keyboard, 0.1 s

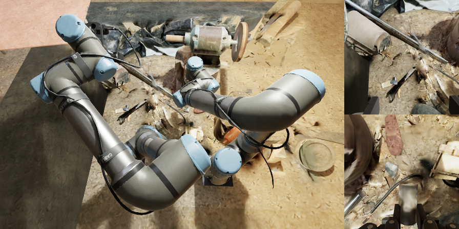R 104 945 619, 0 100 2, 8 2 -100, 22. L -273 608 585, 4 89 46, 100 -1 -6, 88. Camera 1206, 1 88 47, 100 -1 0

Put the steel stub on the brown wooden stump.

R> d29 r6 s1 x22
